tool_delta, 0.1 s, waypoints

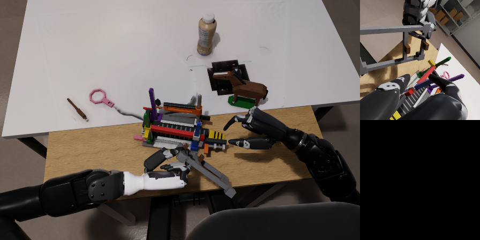R 121 633 273, -89 44 -12, -40 -63 66, 28, tips -1 91 172, -1 139 179, -14 100 120, -32 100 120, -50 102 118. L 11 640 237, 51 0 86, 80 35 -48, 7, tips -1 107 160, -4 135 172, 7 102 116, 26 106 115, 44 111 111. Camera 872, 0 90 45, 100 0 0

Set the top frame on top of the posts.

R507479552524507500498r500500500 L500501500500500500493t500500500
